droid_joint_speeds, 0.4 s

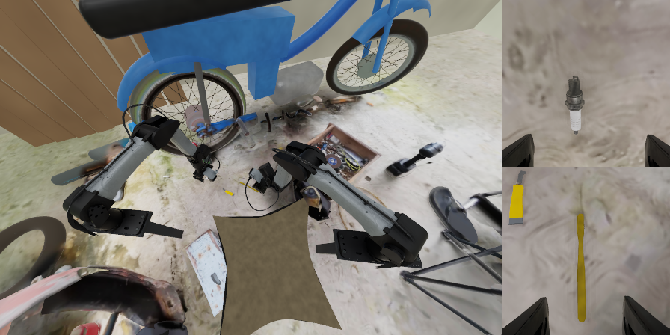R joints 46 181 90 38 -12 -16, 309 -28 115, 25 57 -78, 91 -41 -1, 50. L joints -16 180 97 -11 0 94, 347 298 82, -6 1 -100, -94 34 6, 73. Camera -43 -76 937, 49 9 -87, 10 -99 -5

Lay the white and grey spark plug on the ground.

[0.00, 0.01, 0.00, 0.00, 0.00, 0.00, 0.49, 0.00, 0.02, 0.02, -0.01, 0.00, 0.00, 0.24]
